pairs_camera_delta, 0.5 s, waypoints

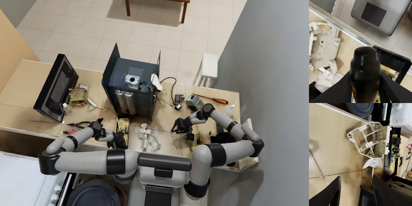R 126 173 1157, -65 56 51, -73 -29 -61, 41. L -190 248 1130, 36 52 78, -89 43 13, 31. Camera 1242, 2 -46 -89

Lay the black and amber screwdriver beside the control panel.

R: position x=+90 y=-9 z=+26 rotation rx=+9.0 ry=+17.5 rz=-11.1 grip=-7 | L: position x=-80 y=-21 z=+38 rotation rx=+2.5 ry=-8.6 rz=+14.9 grip=-31
